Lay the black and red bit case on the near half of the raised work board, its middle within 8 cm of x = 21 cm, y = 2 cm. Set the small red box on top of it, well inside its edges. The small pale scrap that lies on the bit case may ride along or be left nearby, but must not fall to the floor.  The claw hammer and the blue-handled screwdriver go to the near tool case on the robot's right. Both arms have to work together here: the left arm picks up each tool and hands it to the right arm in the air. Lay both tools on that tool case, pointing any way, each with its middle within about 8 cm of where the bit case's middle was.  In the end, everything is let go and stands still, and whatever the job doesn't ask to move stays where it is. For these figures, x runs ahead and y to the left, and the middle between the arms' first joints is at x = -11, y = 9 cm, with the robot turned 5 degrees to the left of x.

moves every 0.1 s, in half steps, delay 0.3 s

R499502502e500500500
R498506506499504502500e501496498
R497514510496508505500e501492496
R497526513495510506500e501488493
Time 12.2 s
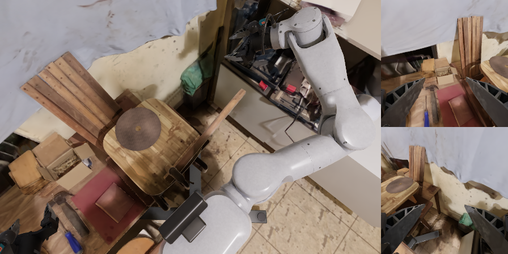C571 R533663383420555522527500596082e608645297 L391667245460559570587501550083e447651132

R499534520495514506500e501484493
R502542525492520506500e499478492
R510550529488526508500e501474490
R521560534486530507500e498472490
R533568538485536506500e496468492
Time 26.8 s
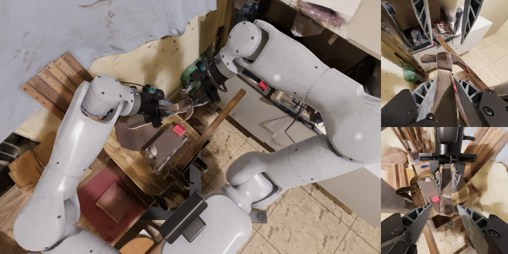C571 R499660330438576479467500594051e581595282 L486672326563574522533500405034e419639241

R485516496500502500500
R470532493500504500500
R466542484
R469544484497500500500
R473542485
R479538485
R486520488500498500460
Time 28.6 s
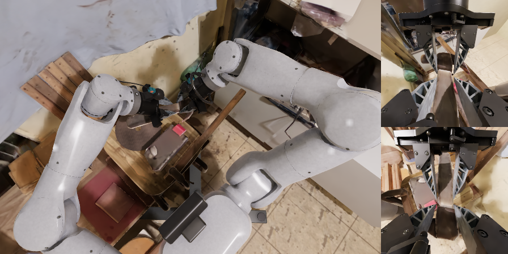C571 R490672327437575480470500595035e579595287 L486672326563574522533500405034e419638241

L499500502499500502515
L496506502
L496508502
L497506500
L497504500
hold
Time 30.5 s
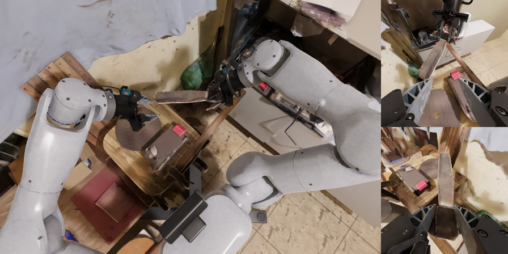C571 R517673341434575503505500600035e585596273 L471662320563572529542500409051e413636229

R599516541500562500490 L420508449509464489500
R600522537499562502490 L420510449508464491500e490526382
R599530534497562500490 L422512447508462494500e501520381
R601536530498562499490 L421516444507462495500
R600546524498560499490 L425520443507462495500
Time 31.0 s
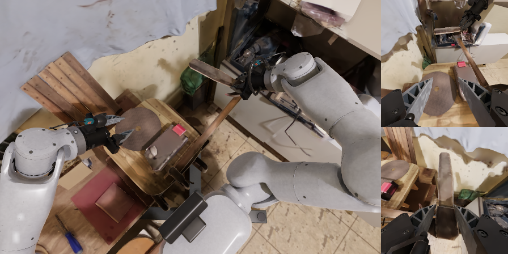C571 R544676355449575542563500578035e584595260 L448664307554563556573499431051e404644197

R600552521497560500490 L427522444505460497500
R600558518497560500490 L431524439504460498500
R601562517497560500490 L432526438504462498500
R601566520497558500490 L436530436501462498491
R601570522497558500490 L439534436498460499491
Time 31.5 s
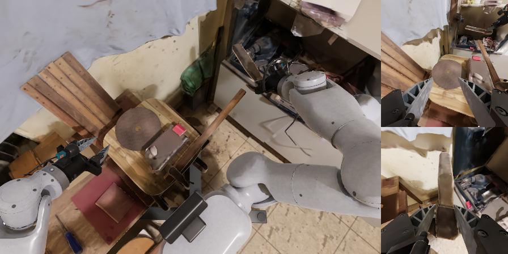C571 R571687364480575564595499530036e584595260 L428669293531558575592500462051e409650170

R602576528499554502490 L443538434497460500495
R599582531499548502490 L444540432494462500500
R595588536497542500490 L447542432493462499500
R590590539497536500490 L450544432493462499500
R587590542497532500490 L453544432494462498500
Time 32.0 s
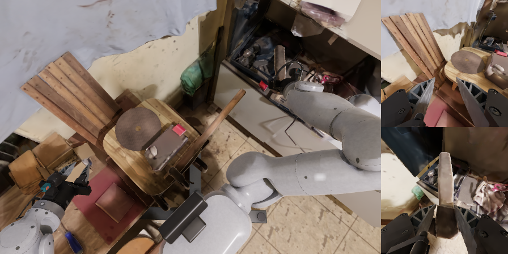C571 R599704371515574565597500478036e591601274 L411678277503559581600500497043e422653150

R589592543497532500490 L453544432494462498500
R570594538499524502490 L450544432494462498500
R551598530499516502490 L450544432493462496500
R527596520497508500490 L452544433493464496500
R514590514 L453542437495464496500
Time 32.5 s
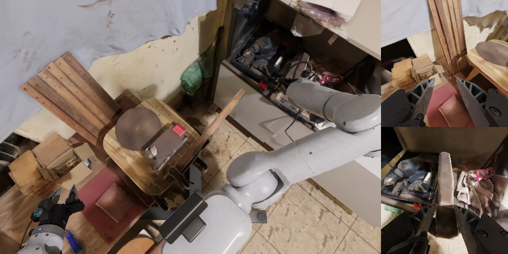C571 R623725382533575557586500449036e598617293 L397689260475563574595500532043e435654138

R506570505 L463536445495468496500
R511552496 L472530453495476496500
R514538493 L480522468497482497500
R515534489 L485518477498486499500
R509520492 L496508489500494497500
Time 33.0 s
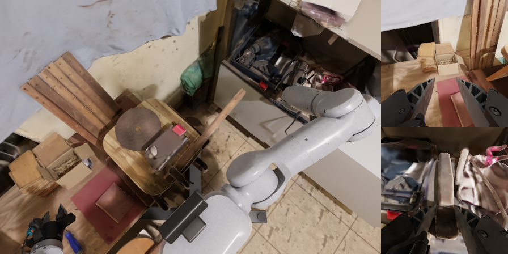C571 R627744385535576555584500446036e600631304 L387698246458567561582500557043e443653134

R505506497 L501502496
R503498500
hold
hold
hold
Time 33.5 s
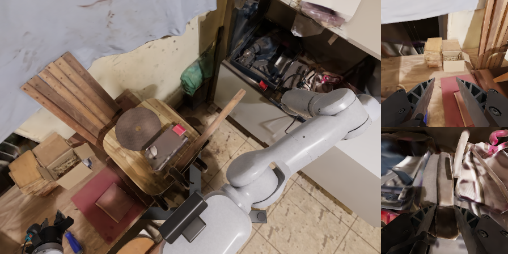C571 R629749384535576555584500446036e600635306 L384701241454569557578500563043e445653133

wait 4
R500500500500500500516 L499510489
R500500500500500500516 L497520479
R500500500500500500513 L498538465
R498504499 L500546456
R493484489 L502556444497496497500
R487464481 L505562439497496497500
R477442478 L507568435
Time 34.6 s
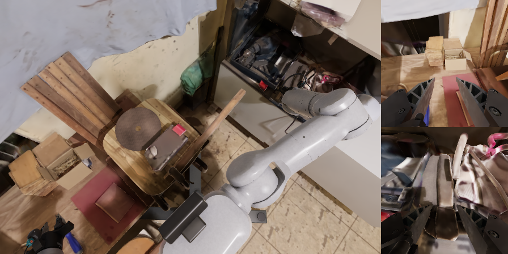C571 R629748384536575555584500446050e600633305 L384706236454568558578500562043e451651131

R467432477499504502500 L505570431497496495500
R435460503495516506500 L505570429497496495500
R407492529492524506500 L505566431
R376516545491522511500 L506566434
R373524545491524514500 L505562439495496496500
